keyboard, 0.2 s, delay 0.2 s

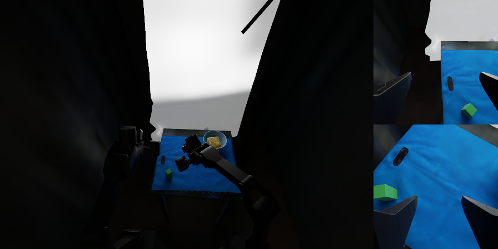R 20 740 460, -26 84 47, 88 0 48, 59. L -200 586 445, 3 62 79, 100 0 -3, 86. Camera 871, 0 72 70, 100 0 0

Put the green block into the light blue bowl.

R> a39 f19 s19 i1 q4
